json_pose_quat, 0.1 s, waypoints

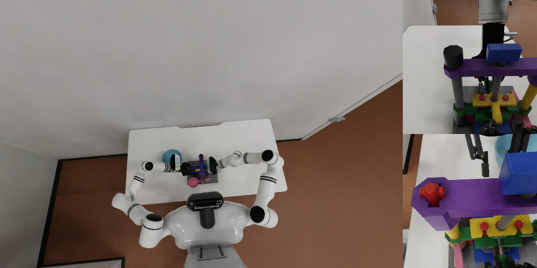R 290 -51 119, 0 43 -90, 100 -2 -1, 10. L 293 73 174, -1 -72 -69, -100 1 1, 25. Camera 74 11 1396, 36 -2 -93, -10 -100 -1
{"right": {"position": [0.290, -0.051, 0.119], "rotation": [0.159, -0.696, -0.683, -0.154], "gripper": 0.010}, "left": {"position": [0.293, 0.073, 0.174], "rotation": [0.282, 0.647, -0.654, 0.274], "gripper": 0.025}}

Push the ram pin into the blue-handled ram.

{"right": {"position": [0.291, -0.048, 0.119], "rotation": [0.158, -0.695, -0.684, -0.155], "gripper": 0.000}, "left": {"gripper": 0.027}}
